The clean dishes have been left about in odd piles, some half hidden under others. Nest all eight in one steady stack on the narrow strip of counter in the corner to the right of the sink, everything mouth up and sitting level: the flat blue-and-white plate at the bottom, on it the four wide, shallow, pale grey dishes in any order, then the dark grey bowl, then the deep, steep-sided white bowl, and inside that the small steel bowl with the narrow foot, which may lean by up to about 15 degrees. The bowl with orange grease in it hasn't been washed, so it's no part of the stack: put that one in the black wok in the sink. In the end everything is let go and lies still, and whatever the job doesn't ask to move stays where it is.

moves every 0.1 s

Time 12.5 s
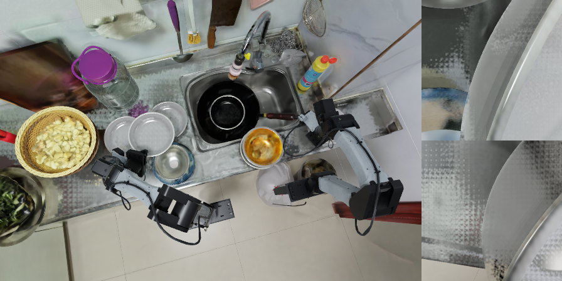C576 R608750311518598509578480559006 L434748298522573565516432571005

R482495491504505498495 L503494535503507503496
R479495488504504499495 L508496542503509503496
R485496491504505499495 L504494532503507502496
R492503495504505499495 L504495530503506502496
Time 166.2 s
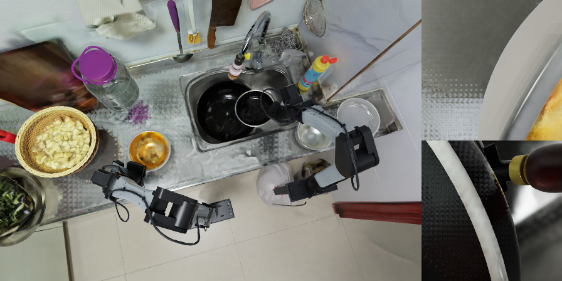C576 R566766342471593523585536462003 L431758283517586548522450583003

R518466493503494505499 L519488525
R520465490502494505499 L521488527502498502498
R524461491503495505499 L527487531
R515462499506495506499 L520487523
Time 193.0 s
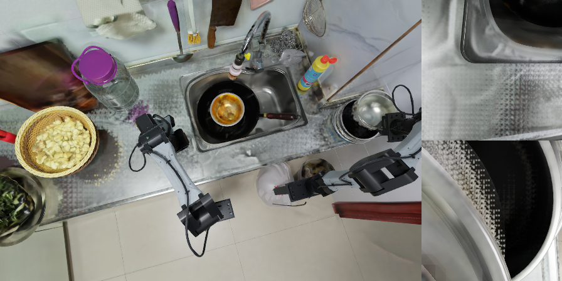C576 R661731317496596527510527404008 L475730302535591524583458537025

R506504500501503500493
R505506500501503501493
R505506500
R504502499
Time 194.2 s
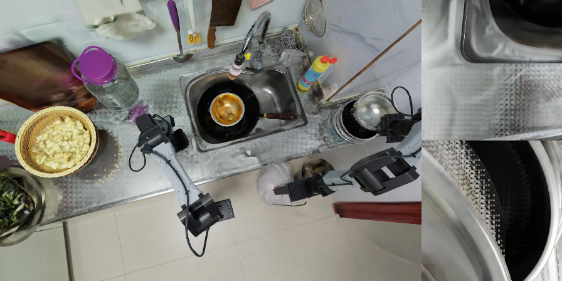C576 R662734317495596526508527404008 L475730302535591524583458537025

R503497501
R502498502
R501498502
R500498502
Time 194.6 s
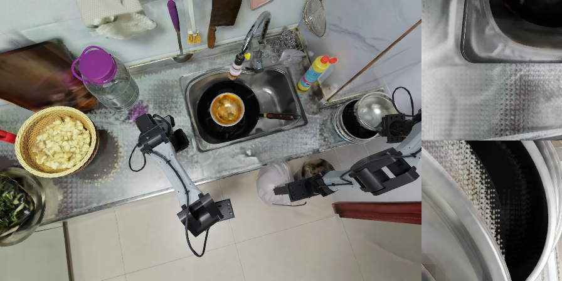C576 R662734317496596527507527404008 L475730302535591524583458537025

R500498502
R500498502
R500498502
R500498502
R500498502
R500498502
R500498501
R500498501
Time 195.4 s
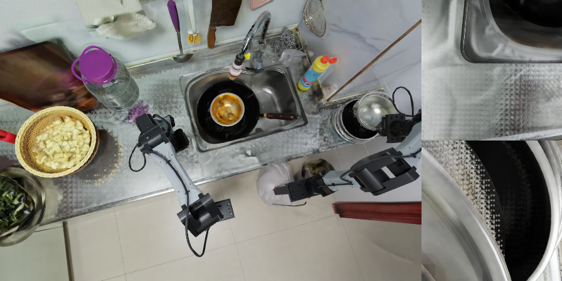C576 R662734317495596527507528404008 L475730302535591524583458537025

R500498501
R501498501
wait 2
R499506501501500499493
R498514502502500498493
R494521500
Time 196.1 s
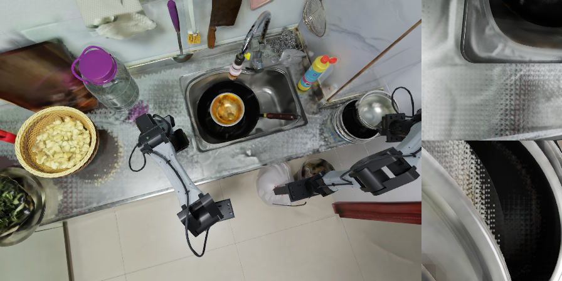C576 R663737318498596529507529405008 L475730302535591524583458537025

R490521496
R492511497
R493507498
R494507499
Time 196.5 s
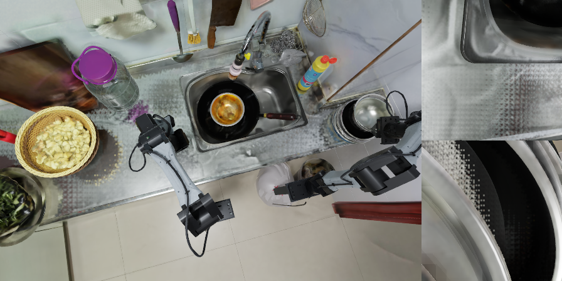C576 R663742318497596529506529404008 L475730302535591524583458537025

R493508498
R493505498
R493504498
R494505499
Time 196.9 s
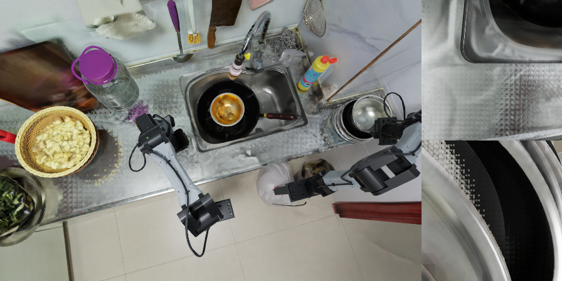C576 R663744318497596529506529404008 L475730302535591524583458537025

R494507499
R494508498
R493508497
R493507495
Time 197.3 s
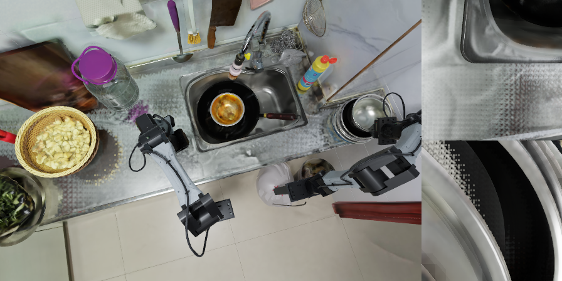C576 R663745319498595532506532405008 L475730302535591524583458537025

R493507494
R493507494497499500493
R493507494497499501493
R493507494497499501493
R493507494497499501493
R493506495497499501493
R493506495497499501493
R493506495497499500493
R493506495497499500493
R493507494497499501493
R493507494497499501493
R493506494497499501493
R493506494497499501493
R493506495497499500493
R493506495497499500493
R493506494497499501493
R493506494497499501493
R493506494497499501493
R493506495497499500493
R493506495497499500493
R493506494497499501493
R493506494497499501493
R493506494497499500493
R493506495497499500519
R493506495497499501519
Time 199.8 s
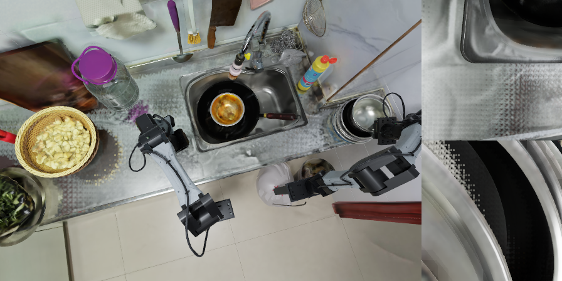C576 R663745319498595532506532405019 L475730302535591524583458537025

R493505494497499501513
R494504494497499500500
R494494491497499500500
R494484488497499500500
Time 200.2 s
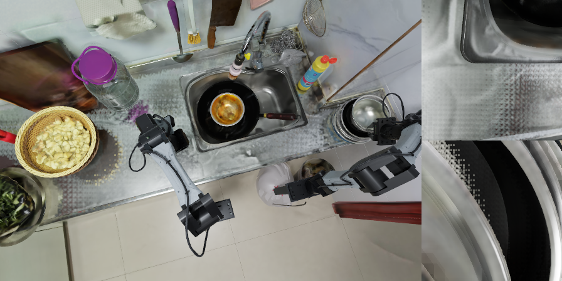C576 R661745318495595530505530405025 L475730302535591524583458537025

R496474487
R503465490500499496500
R503463487502499495500
R502464484503499495500
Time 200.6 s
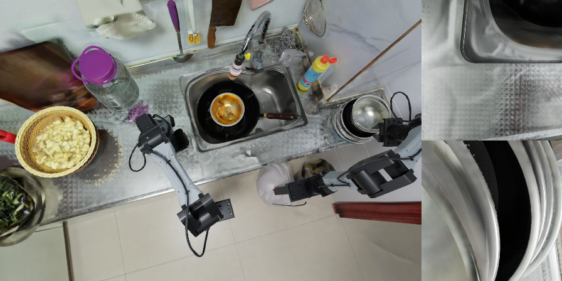C576 R661737315495595530504530405025 L475730302535591524583458537025

R500468476509502493500
R499470471514504490500
R493467465515505489500
R488468463515505490500
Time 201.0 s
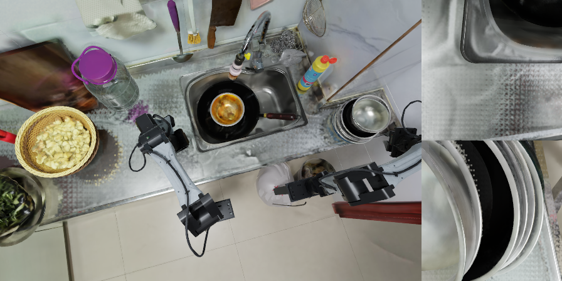C576 R663723304510589545498545411025 L475730302535591524583458537025

R486471467515504490500
R484475472515504491500
R483481479515503491500
R483485484516504492500
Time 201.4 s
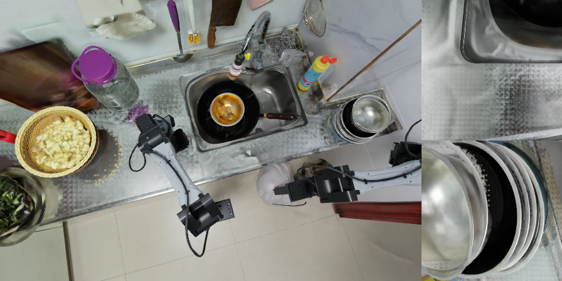C576 R660712293527577558496561421025 L475730302535591524583458537025

R486494492511501496500
R489501500506497499500
R492506503502496501500
R493509501500497502500
